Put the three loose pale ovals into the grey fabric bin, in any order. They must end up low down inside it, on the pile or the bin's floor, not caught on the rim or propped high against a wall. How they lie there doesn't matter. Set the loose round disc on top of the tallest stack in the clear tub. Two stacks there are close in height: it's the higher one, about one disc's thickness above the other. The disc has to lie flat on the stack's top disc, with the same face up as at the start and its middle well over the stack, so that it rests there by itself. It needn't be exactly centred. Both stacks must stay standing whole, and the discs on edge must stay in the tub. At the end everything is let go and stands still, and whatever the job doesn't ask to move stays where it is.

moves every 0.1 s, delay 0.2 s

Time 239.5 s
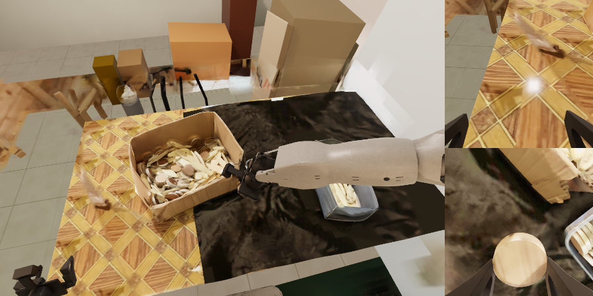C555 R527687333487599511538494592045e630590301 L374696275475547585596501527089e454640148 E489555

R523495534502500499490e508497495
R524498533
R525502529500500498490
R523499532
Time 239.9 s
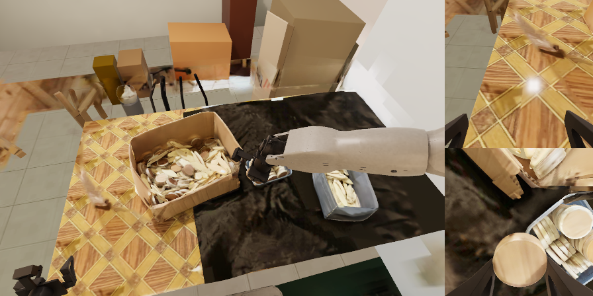C555 R536684347488598514537491593045e633586301 L374696275475547585596501527089e454640148 E489555

R521494538502500498490e502499499
R520493539501500497490e499502499
R523501532498500496490
R517508512497500497490
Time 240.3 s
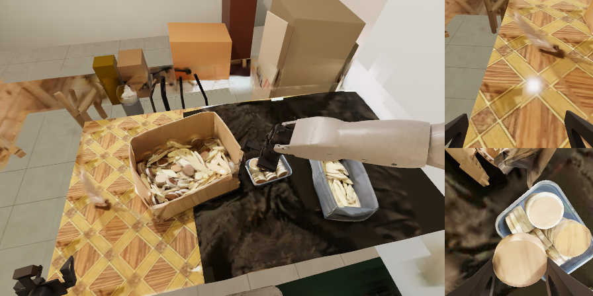C555 R544684360490598514535490593045e634584301 L374696275475547585596501527089e454640148 E489555

R511502517498500497490e494504502
R505499518497499499490e491506503
R510503521498500497490
R508504510
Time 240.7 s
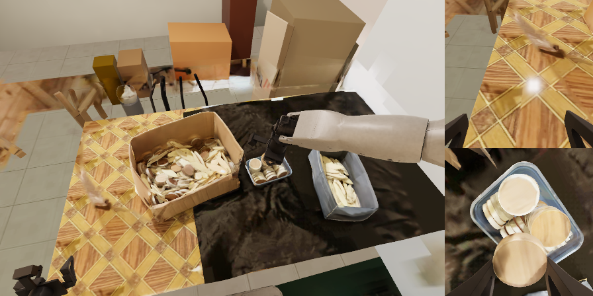C555 R552686367494599509535494593045e633584302 L374696275475547585596501527089e454640148 E489555

R505504508499499498490
R501506507498499499490e492510500
R500505508498499498490e491512499
R502507504
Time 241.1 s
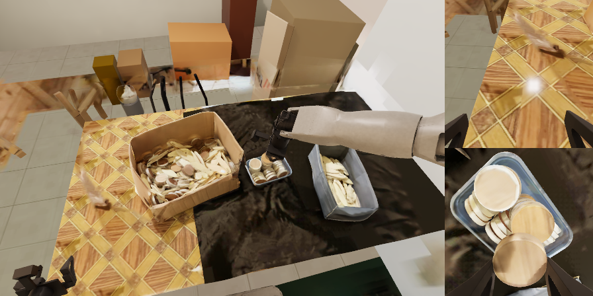C555 R556688371497600506535496594045e630585304 L374696275475547585596501527089e454640148 E489555

R503511497496500498490
R504510500497500498490
R502505505499499498490e492508500
R500503504e494509498
